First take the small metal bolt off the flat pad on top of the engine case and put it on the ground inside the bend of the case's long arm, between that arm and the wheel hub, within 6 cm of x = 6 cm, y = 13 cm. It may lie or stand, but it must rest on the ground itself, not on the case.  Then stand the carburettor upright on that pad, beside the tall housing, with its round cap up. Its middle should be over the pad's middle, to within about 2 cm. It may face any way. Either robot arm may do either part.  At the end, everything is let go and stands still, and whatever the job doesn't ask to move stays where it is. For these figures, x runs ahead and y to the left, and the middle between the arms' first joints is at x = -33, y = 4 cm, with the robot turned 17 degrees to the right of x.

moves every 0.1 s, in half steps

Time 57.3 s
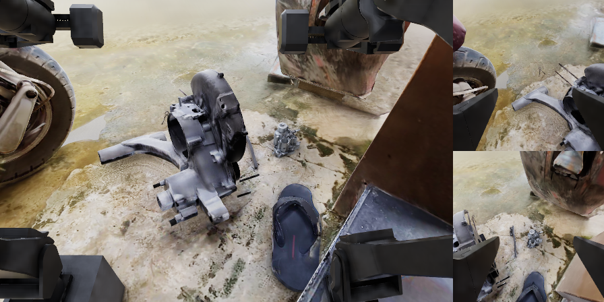C546 R544561374503565576600500496086 L429560382502562579600499498086

L512514503496506500494
L528530506492512500494
L553560513484524499483
L573580516478534497487
L587600519472542496475
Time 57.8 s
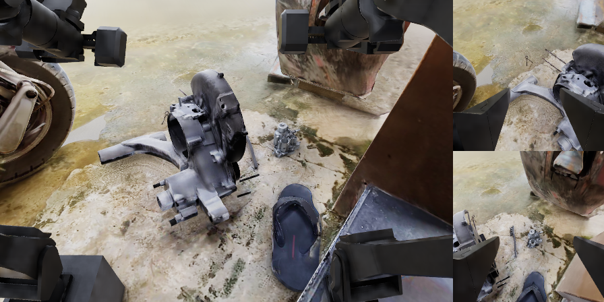C546 R544561374503565576600500496086 L441574384516571568598497480056

L593606519470544496489
L591602521474540499478
L585596523476534499495
L568580530484524497489
L556566533492514498500
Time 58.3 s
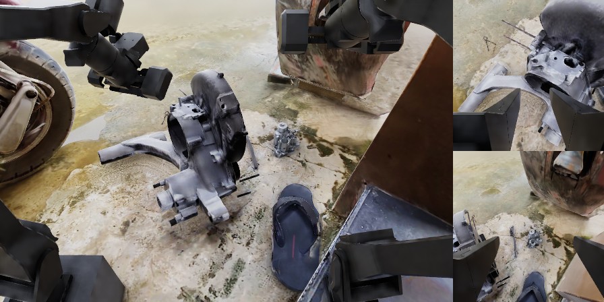C546 R544561374503565576600500496086 L462598389534582546588488455031

L537546528498506500500
L525532521
L509514513
L506502504
hold
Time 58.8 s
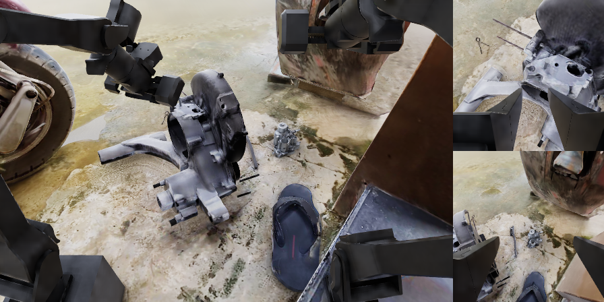C546 R544561374503565576600500496086 L466604393535582545588488453029

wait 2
L506502504494506502500
L512506507488510505500
L519510511481518509500
L523512515477522513500
L525512519477522513500
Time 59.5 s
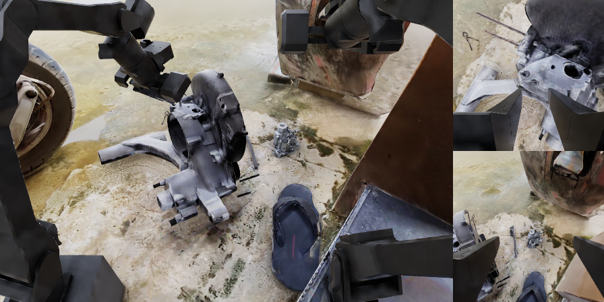C546 R544561374503565576600500496086 L470607395534590528582487445029

L525514517479520511500
L521514515486514507500
L521514515492508504500
L517512517
L515512515
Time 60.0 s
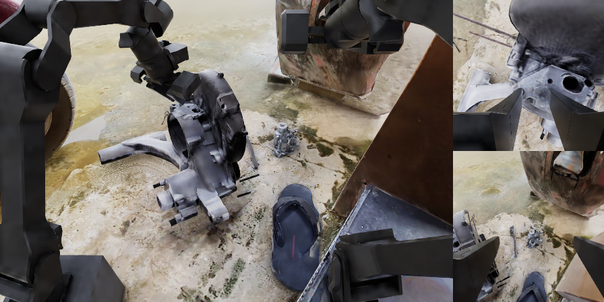C546 R544561374503565576600500496086 L475610398532593517578485439029

L510508509500500500470
L504502504500500500470
L500500500500500500484
hold
hold
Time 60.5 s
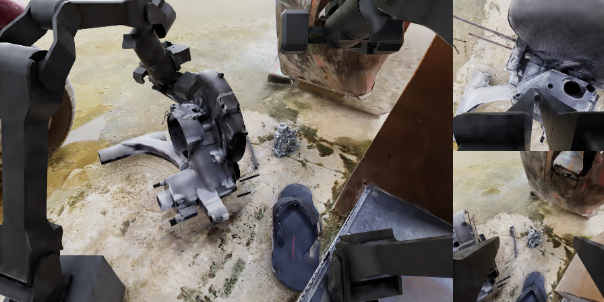C546 R544561374503565576600500496086 L476611399532593517578485439004

hold
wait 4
L494484500
L488468499
L457464480506512500496
L430470458510522501496
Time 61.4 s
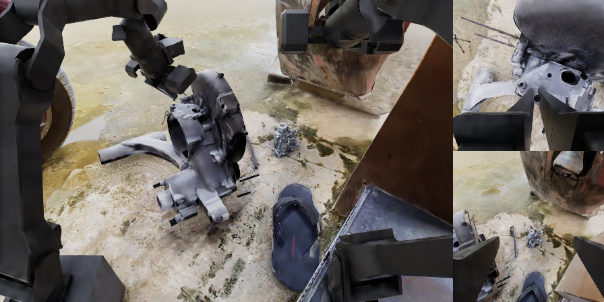C546 R544561374503565576600500496086 L470605396533593517575486435004

L407488437514532501496
L398502428516538501496
L400534426516538501496
L406556433516536501496
L433594450512526499496
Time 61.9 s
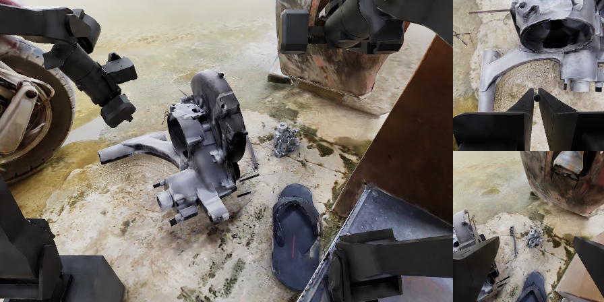C546 R544561374503565576600500496086 L447612378539590518552495415004

L458616468508518498496
L483630485502508500496
L494632496
L500634500
L500634500
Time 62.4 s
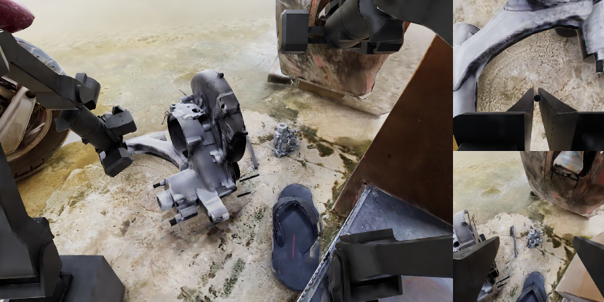C546 R544561374503565576600500496086 L443644375540590518546497411004

L500616500
L500600500
L500574500
L500556500
L500538502
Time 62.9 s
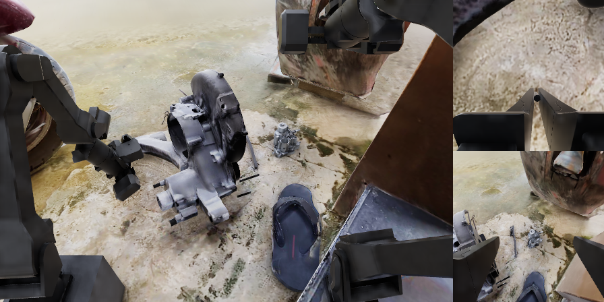C546 R544561374503565576600500496086 L443663374540590518546497411004

L500530500
L500522500
L500522500
L500514500
L500506502
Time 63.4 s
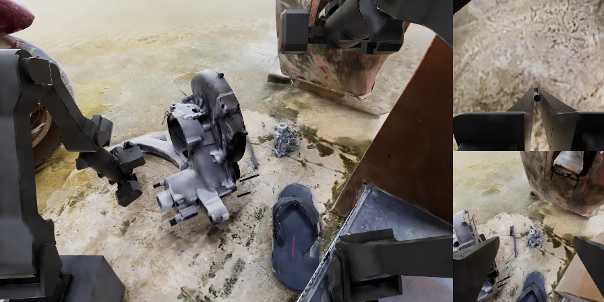C546 R544561374503565576600500496086 L443669374540590518546497411004

L500498504
hold
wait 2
L500500500500500500526
L500500500502500500526
L500498502502500500522
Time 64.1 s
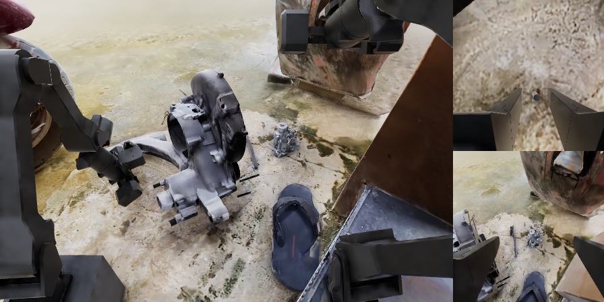C546 R544561374503565576600500496086 L443669374540590518546497411030

hold
L498484500
L496466500
L490432495500498500500
L486408491500496500500
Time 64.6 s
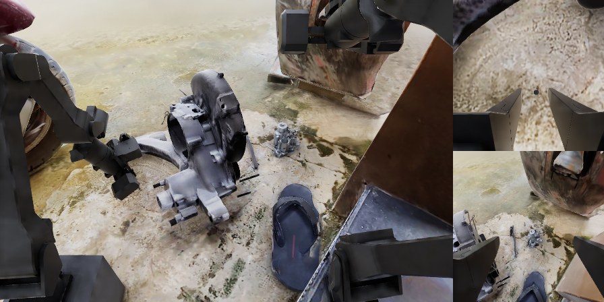C546 R544561374503565576600500496086 L442660374540590519547497412030

L476398465502478498500
L467400436504462496500
L460422418506444492500
L457442411506438492500
L464462418504446494500
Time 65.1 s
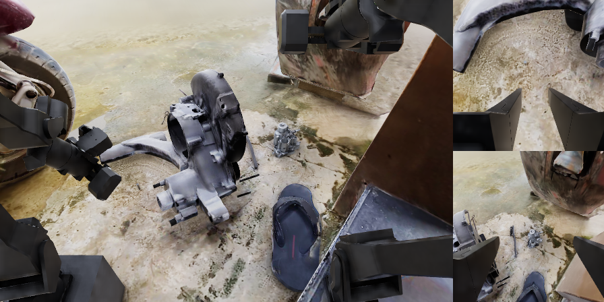C546 R544561374503565576600500496086 L433639359532587537578498437030

L470468432504456496500
L481478453504470498500
L486486467502478498500
L493494484500490498500
L496498496
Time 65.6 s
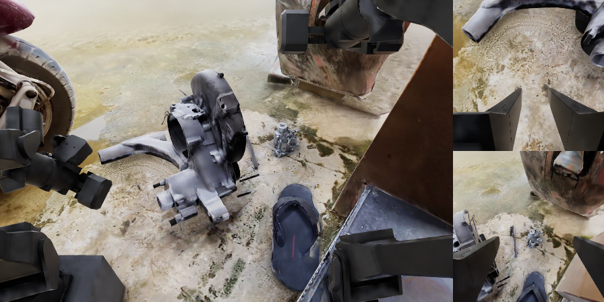C546 R544561374503565576600500496086 L429634351525586545589498454030

hold
hold
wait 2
R501514512498502500500
R501528524498504500500
R501558548494510502500
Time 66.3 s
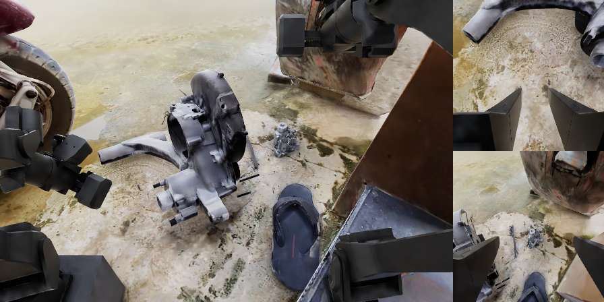C546 R544565378504566575600500495086 L429634351525586545589498454030

R504578566492514502500
R505596582490516501500
R505604588490518499500
R505608590490518499500
R505606590492518502500
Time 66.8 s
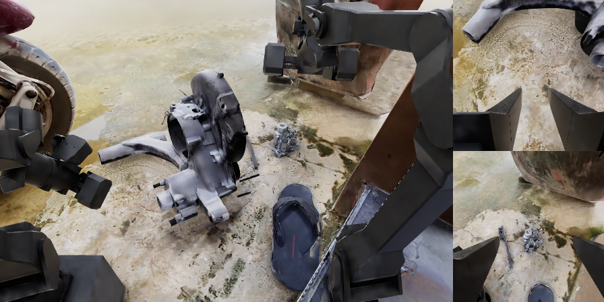C546 R544590398514572567598499480086 L429634351525586545589498454030

R505604590492518502500
R507606591490520501500
R505608582490518501500
R506610572492514500500
R503608552496510500500
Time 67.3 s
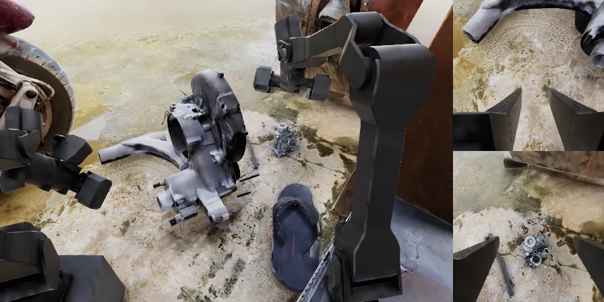C546 R545619418523578558594497467086 L429634351525586545589498454030

R502606538498508500500
R501594522
R499586510
R502564502
R500546500
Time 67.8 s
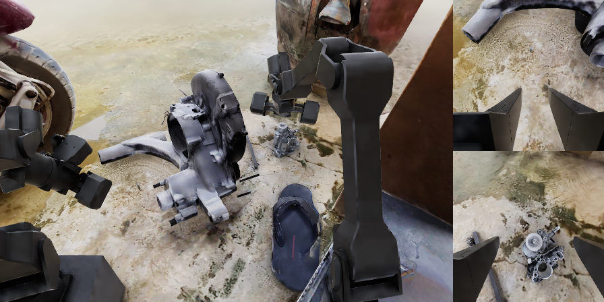C546 R545640421524578557593497464086 L429634351525586545589498454030

R500518502
hold
hold
hold
R502510504500502496487
R506524506500504492487
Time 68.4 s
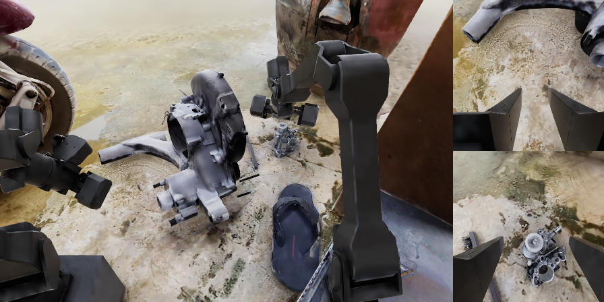C546 R546642422525578557593496464076 L429634351525586545589498454030

R506534508503506490483
R505538510503506490490
R505534510500504492488
R505528510
R504524508500500498493
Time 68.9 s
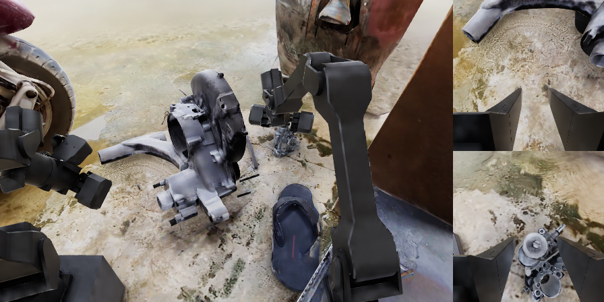C546 R547652424533576557591490461050 L429634351525586545589498454030

R504522508
R502512504502500500460
R500504502502500500460
R500500502500500500466
R502500500500500500470
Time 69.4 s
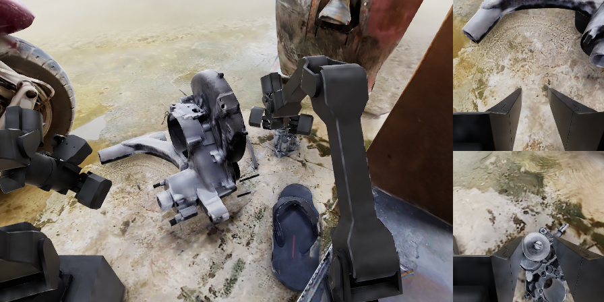C546 R547654425533575557591490461031 L429634351525586545589498454030

R500500500500500500470
R500502500500500500470
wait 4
R500494500
R500490498
R498492496500492500490
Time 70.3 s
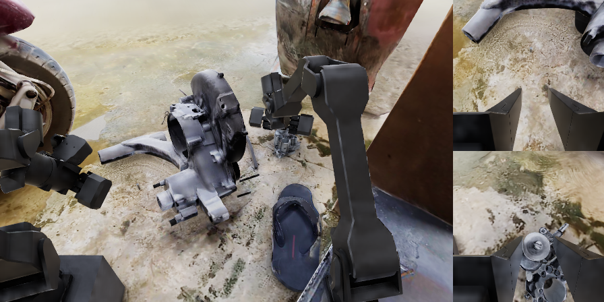C546 R547654424532576557592490461031 L429634351525586545589498454030

R494494496500484500490
R488498491500470500490
R485494489500460500490
R483496487500452500490
R481496485502448500490
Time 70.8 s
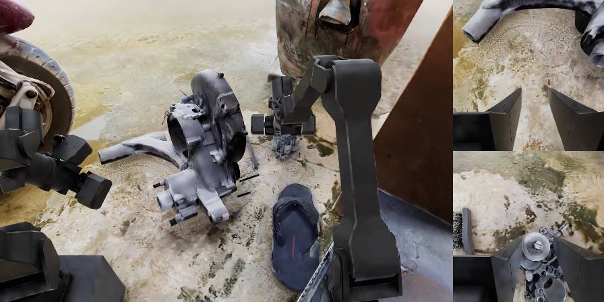C546 R545654421513577563599491491031 L429634351525586545589498454030

R483494487502454500490
R487492489502462500490
R490494493502474500490
R490494497502482500490
R494496502502490500490
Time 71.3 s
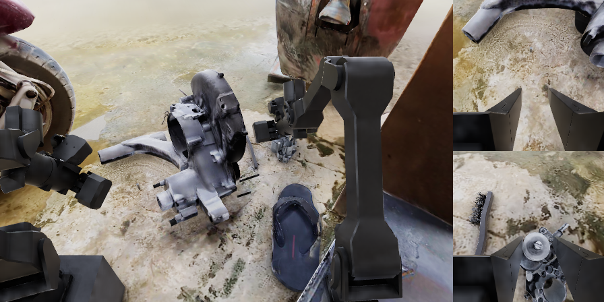C546 R543654418496576564598492516031 L429634351525586545589498454030

R496500502
R498498502502500500530
R500496502502500500530
R498492502502500500528
R498494500500500500508
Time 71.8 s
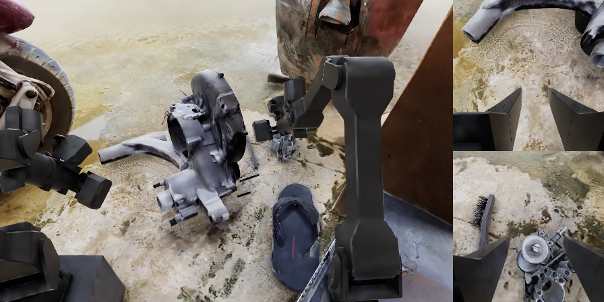C546 R542653419495575566598492517062 L429634351525586545589498454030

R500496498500510502500
R500498498500520502500
R502496500504542504500
R502496500504556506500
R502496498504558506500
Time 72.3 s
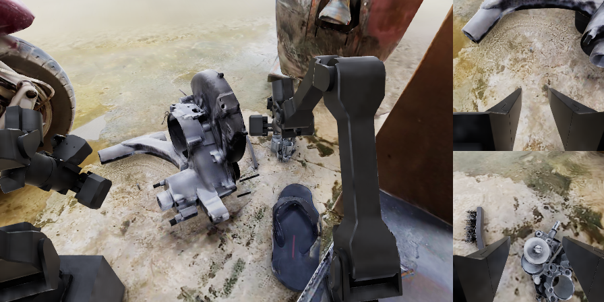C546 R542652419513574566599494486060 L429634351525586545589498454030

R502496498504552504500
R502498498504536502500
R500496500502526502500
R500498500500512500500
hold
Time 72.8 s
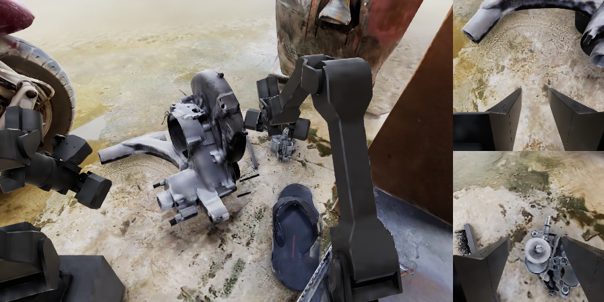C546 R542651419529573562593495462060 L429634351525586545589498454030

hold
hold
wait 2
R500510496498500498490
R500516496496500496490
R502512498496502496460
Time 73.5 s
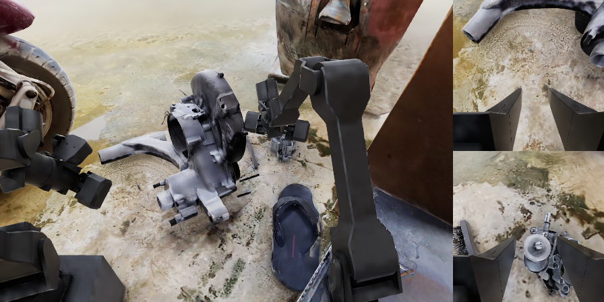C546 R542653419530574560592493462042 L429634351525586545589498454030

R500504500498500498460
R500498500500500500463
R500498500500500500475
R502498500500500500475
R502498500500500500475
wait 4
R500482502
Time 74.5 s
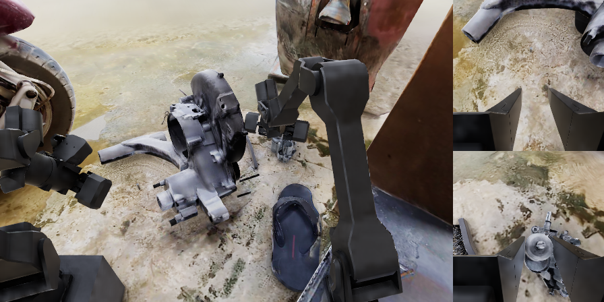C546 R542654418530574559592492463026 L429634351525586545589498454030

R500466502
R496436502502496500490
R494412502502492500490
R490388497500480502490
R484372495498470502490
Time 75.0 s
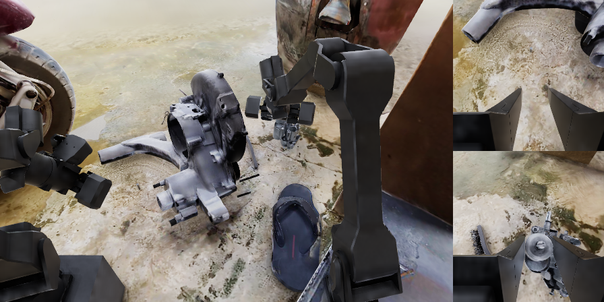C546 R541634418524575561595493471026 L429634351525586545589498454030

R482364495498464502490
R482362495500462502490
R480360495500462504490
R482360495500464504490
R480358493500464502490
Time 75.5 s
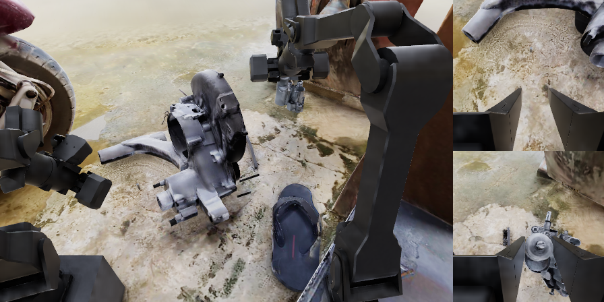C546 R537600416502577564600496502026 L429634351525586545589498454030

R480360491498462502490
R473362488498460504490
R467362484500460504490
R442378469500456504490
R424392458498454504490
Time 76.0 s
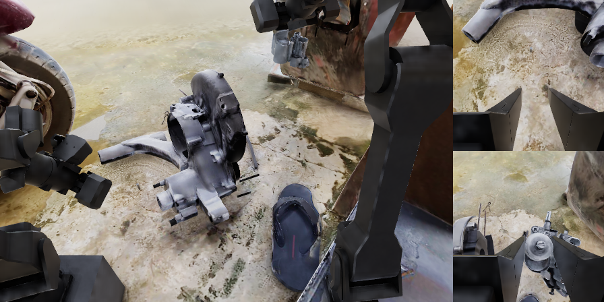C546 R531570412480578560595499532026 L429634351525586545589498454030

R401426444498456504490
R389452438498460504490
R381484435498464502490
R379498433500466502490
R380512431498470502490
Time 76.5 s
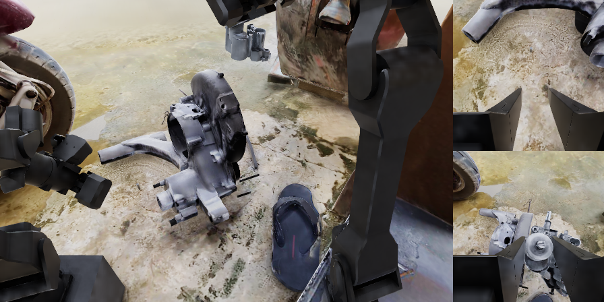C546 R502561395459579546577503564026 L429634351525586545589498454030

R380516431498472504490
R382516431498472504490
R382516431500472502490
R387524442498474500490
R395534450494476500490
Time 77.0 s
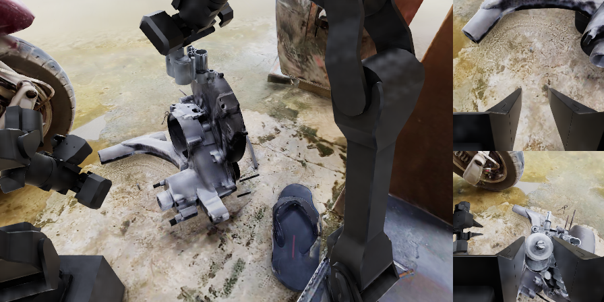C546 R473567379449579533559505581026 L429634351525586545589498454030

R431556488488484495490
R463574518485492489490
R486576535483498487490
R494568536485498487490
R498548530490498491490
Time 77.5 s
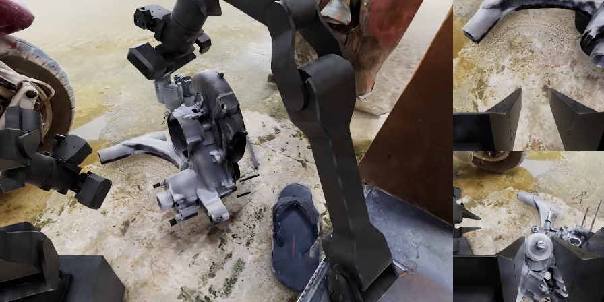C546 R466585383456588519556511582026 L429634351525586545589498454030

R499532520492500496490
R497512510
R496498502
R498496500
R498496500
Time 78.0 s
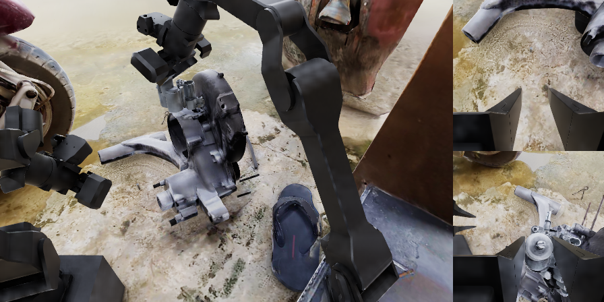C546 R466588385457589517556512582026 L429634351525586545589498454030

R498496500
hold
hold
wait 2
R506510504
R513520513496500502490
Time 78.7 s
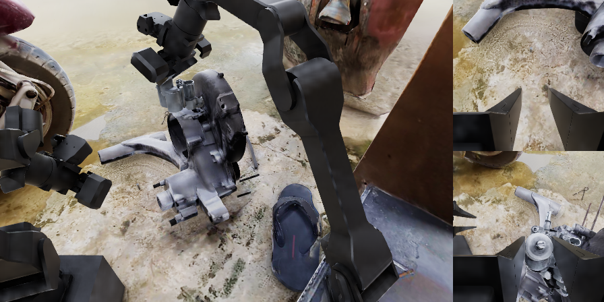C546 R466588385457589517556512582026 L429634351525586545589498454030

R511522511
R508522506
R502520500
R500518498
R502510498
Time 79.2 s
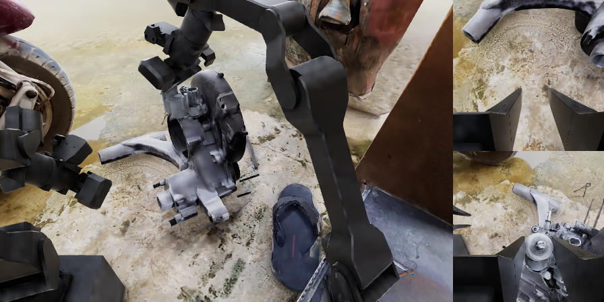C546 R468593387456588515556514582026 L429634351525586545589498454030

hold
hold
hold
hold
R500502500500500502516
R498500500500500502516
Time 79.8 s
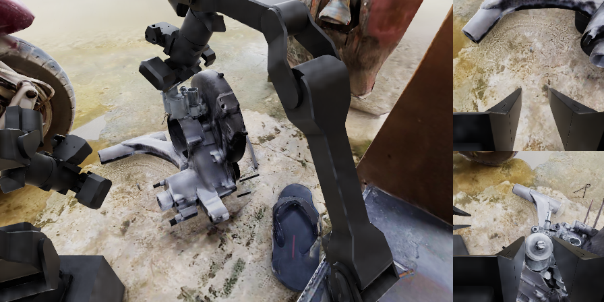C546 R468593387455588516556514582034 L429634351525586545589498454030

R500500500500500500515
hold
R500502500
hold
R504486500
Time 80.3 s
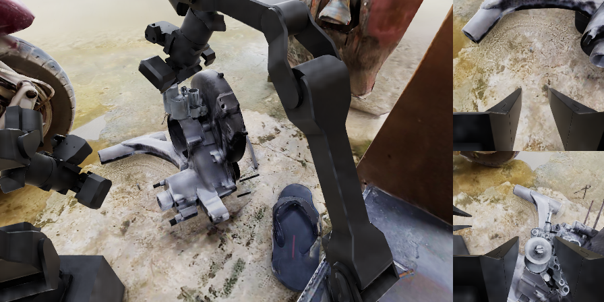C546 R468592387455588516556514582040 L429634351525586545589498454030

R506474500
R514454499502500502500
R518442495
R531430490508500506500
R539418486513500511500
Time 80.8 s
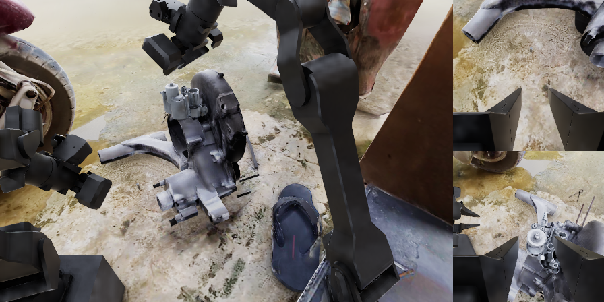C546 R473579386452586519555513582040 L429634351525586545589498454030

R537430488511500511500
R533440492510500509500
R522458493506500504500
R516470495506500504500
R506486496
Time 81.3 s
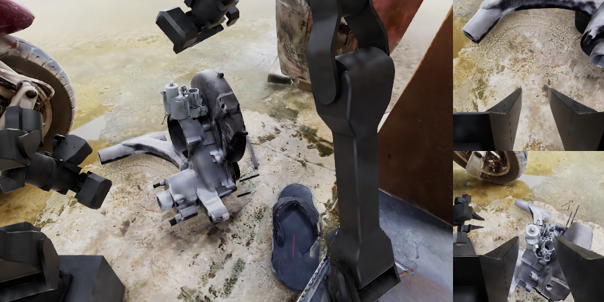C546 R479567384447581525555511583040 L429634351525586545589498454030

R502496498
R500500498
hold
hold
hold
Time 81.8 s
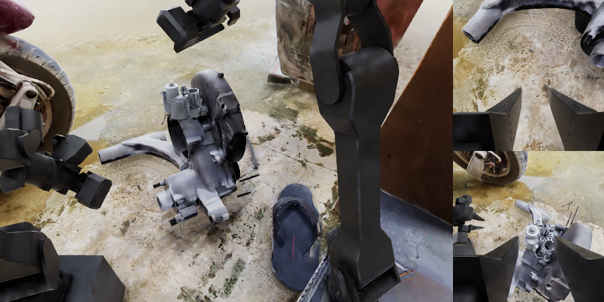C546 R480567384447581525555511583040 L429634351525586545589498454030

hold
hold
hold
hold
hold
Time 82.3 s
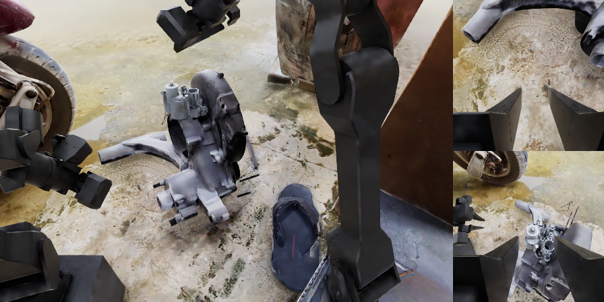C546 R479567384447581525555511583040 L429634351525586545589498454030

hold
hold
hold
hold
hold
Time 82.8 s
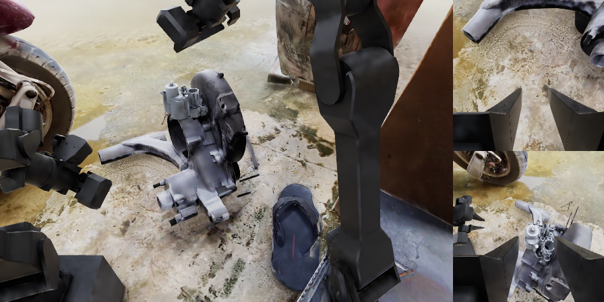C546 R479567384447581525555511583040 L429634351525586545589498454030

done
